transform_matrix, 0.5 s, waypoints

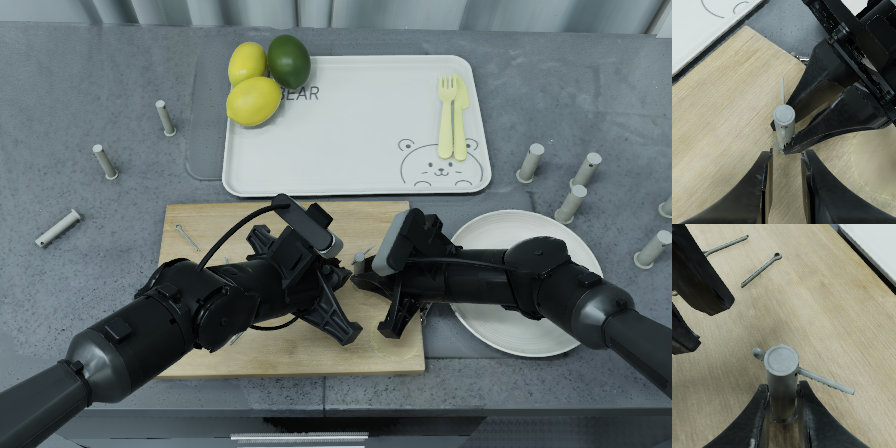R 328 -10 42, 27 76 -59, 94 -34 0, 13. L 303 23 94, 48 -51 -71, -73 -69 0, 12. Camera 5 11 705, 51 2 -86, 3 -100 -1
right matrix: 0.203 0.940 0.275 0.328 0.556 -0.342 0.758 -0.010 0.806 -0.001 -0.592 0.042; gripper: 0.013
left matrix: 0.490 -0.726 0.482 0.303 -0.519 -0.688 -0.507 0.023 0.700 -0.001 -0.714 0.094; gripper: 0.012

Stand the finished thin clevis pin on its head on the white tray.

right matrix: 0.226 0.915 0.333 0.436 0.526 -0.403 0.749 0.050 0.820 0.006 -0.572 0.078; gripper: 0.000
left matrix: 0.540 -0.691 0.480 0.293 -0.510 -0.723 -0.467 0.122 0.669 0.008 -0.743 0.112
